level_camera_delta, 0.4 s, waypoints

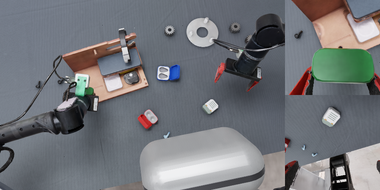R 295 820 241, -12 93 -35, 96 1 -30, 98. L -198 863 214, -3 87 49, 99 9 -10, 58. Camera 1024, 0 97 25, 100 0 0

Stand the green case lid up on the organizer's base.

R500500500500500500501 L470575587520460493459
